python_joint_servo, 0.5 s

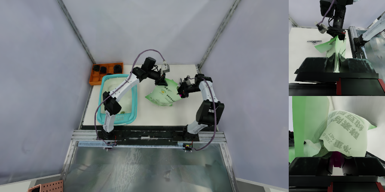R joints -11 93 76 -73 -56 7, 272 -214 209, 16 81 -56, -23 -52 -82, 20. L joints -42 120 125 -40 50 20, 311 -139 302, -12 -92 -37, -99 8 12, 11. Camera -162 -7 970, 49 3 -87, 2 -100 -3
right.servo_j([-0.189, 1.624, 1.324, -1.280, -0.971, 0.114])
right.gripper.move(0.020)
left.servo_j([-0.738, 2.087, 2.183, -0.704, 0.869, 0.357])
left.gripper.move(0.011)

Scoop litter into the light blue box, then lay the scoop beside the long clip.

right.servo_j([-0.313, 1.746, 1.518, -1.620, -1.059, -0.277])
right.gripper.move(0.000)
left.servo_j([-0.642, 1.933, 1.808, -0.383, 1.007, 0.333])
left.gripper.move(0.000)
